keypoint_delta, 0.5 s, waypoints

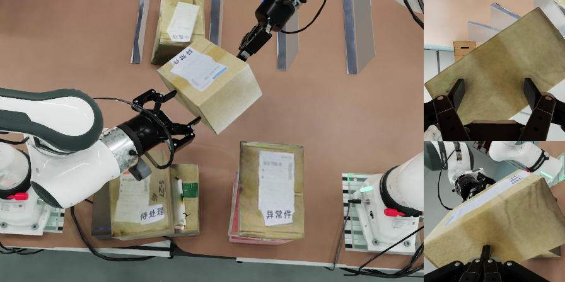R 68 792 453, -58 23 -78, -23 87 43, 0. L -49 801 348, 67 38 64, -66 -7 74, 80. Camera 1160, 1 95 31, 100 -1 0

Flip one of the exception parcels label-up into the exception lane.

R498521494514549506503544522 L531524555488475509455552523
